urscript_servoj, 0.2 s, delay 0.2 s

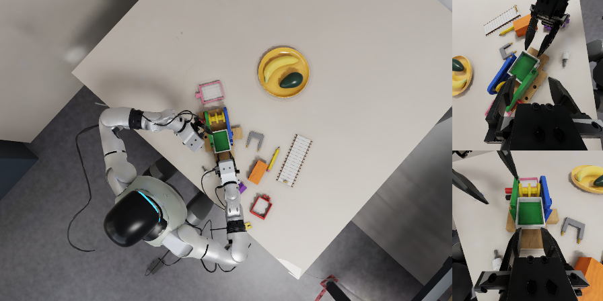R joints -34 -62 59 -20 60 14 4, 283 -37 72, 48 73 -49, 83 -55 0, 36. L joints -50 69 -51 -23 -36 29 -43, 273 48 116, 21 -67 -71, -96 1 -29, 61. Camera 266 -65 1327, 3 3 -100, 71 -70 0
servoj([-0.5880, -1.0749, 1.0213, -0.3490, 1.0447, 0.2373, 0.0752]) # right
rq_move(143) # right
servoj([-0.8748, 1.2075, -0.8825, -0.4060, -0.6252, 0.4992, -0.7452]) # left
rq_move(66) # left

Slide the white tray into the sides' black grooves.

servoj([-0.5781, -1.0823, 1.0205, -0.3534, 1.0403, 0.2302, 0.0771]) # right
rq_move(162) # right
rq_move(69) # left
